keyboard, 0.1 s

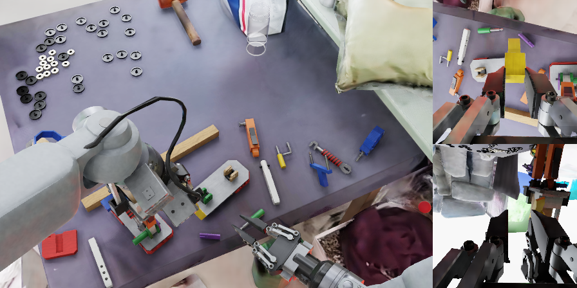R 48 819 350, -75 16 64, -63 10 -77, 25. L -53 787 379, 33 93 15, -77 36 -53, 20. Camera 1030, 0 84 55, 100 0 0

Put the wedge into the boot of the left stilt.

L> a8 r4 s5 i3 e2 j1 x14
